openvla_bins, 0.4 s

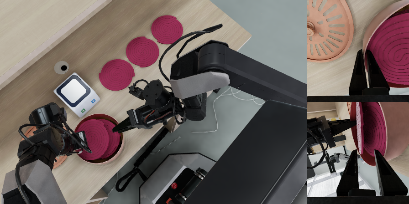R -103 82 785, -87 38 30, 39 17 90, 26. L -246 132 805, -4 17 98, 96 -27 9, 3. Camera 856, 0 -31 -95

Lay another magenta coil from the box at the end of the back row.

121 130 129 128 128 128 62 128 129 129 126 125 128 0
